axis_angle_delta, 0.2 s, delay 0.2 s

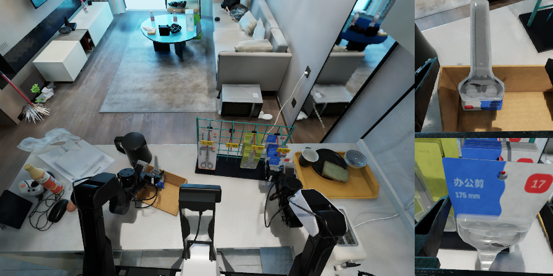R 429 -310 286, 98 -5 -18, -5 -100 0, 83. L 427 254 196, 88 -29 -39, -31 -95 0, 100. Camera -43 -19 1051, 62 2 -79, 6 -100 1

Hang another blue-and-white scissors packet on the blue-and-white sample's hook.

right position: 1.0 -0.3 -0.3; rotation: 0.83 -0.41 -0.38 0.5; gripper: 4.3
left position: 0.8 0.8 -0.6; rotation: 0.37 0.90 0.23 0.9; gripper: 10.1
